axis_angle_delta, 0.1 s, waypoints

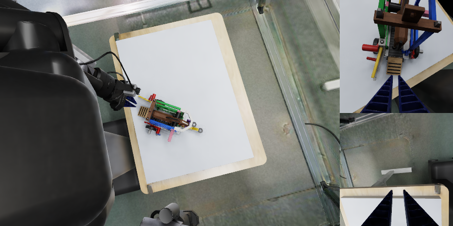R 201 -291 153, 18 -21 -96, -97 12 -21, 23. L 111 166 110, 49 -37 -79, -44 -89 14, 13. Camera 211 -50 995, 4 16 -99, 97 -24 0

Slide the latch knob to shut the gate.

right position: 0.0 -0.1 0.0; rotation: -0.44 -0.42 0.80 0.1; gripper: 2.2
left position: -1.1 3.2 -0.4; rotation: -0.55 0.64 0.54 16.8; gripper: 1.3
